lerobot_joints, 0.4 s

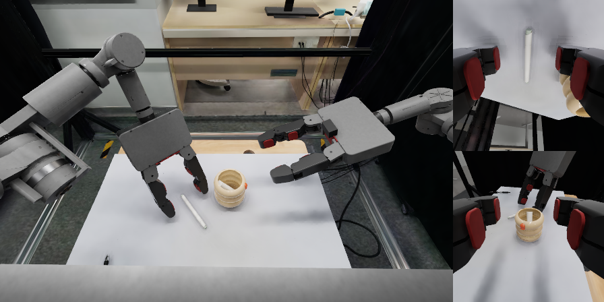R joints -20 57 18 -37 143 94 -102, 523 -119 194, -17 92 -34, 98 17 -1, 106. L joints -153 -98 134 -50 -62 107 -87, 476 135 32, -33 -28 -90, 62 -78 2, 106. Torso joints 355. Base. Camera 136 1 671, 65 0 -76, 1 -100 0
{"right_j1.pos": -20.1, "right_j2.pos": 56.8, "right_j3.pos": 18.1, "right_j4.pos": -37.0, "right_j5.pos": 143.3, "right_j6.pos": 94.3, "right_j7.pos": -101.6, "right_grip.pos": 100, "left_j1.pos": -152.6, "left_j2.pos": -98.3, "left_j3.pos": 133.6, "left_j4.pos": -49.8, "left_j5.pos": -61.7, "left_j6.pos": 106.8, "left_j7.pos": -87.1, "left_grip.pos": 100, "t1.pos": 355.1, "forward.pos": 0.0, "left.pos": 0.0, "turn_left.pos": 0.0}

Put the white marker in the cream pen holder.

{"right_j1.pos": -20.1, "right_j2.pos": 56.8, "right_j3.pos": 18.1, "right_j4.pos": -37.0, "right_j5.pos": 143.3, "right_j6.pos": 94.3, "right_j7.pos": -101.6, "right_grip.pos": 100, "left_j1.pos": -152.3, "left_j2.pos": -98.3, "left_j3.pos": 133.7, "left_j4.pos": -49.8, "left_j5.pos": -61.6, "left_j6.pos": 106.6, "left_j7.pos": -87.1, "left_grip.pos": 100, "t1.pos": 355.1, "forward.pos": 0.0, "left.pos": 0.0, "turn_left.pos": 0.0}
